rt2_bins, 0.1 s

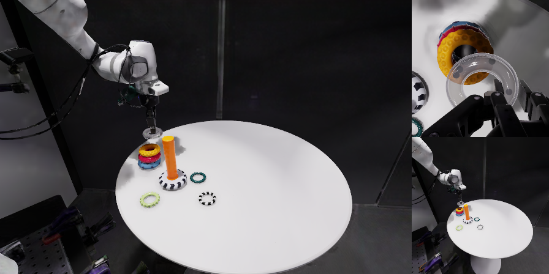R 577 267 137, 0 3 -100, 55 84 2, 23. Camera 195 -488 541, 59 65 -48, 74 -68 -1

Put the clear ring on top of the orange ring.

0 128 128 122 128 128 127 231
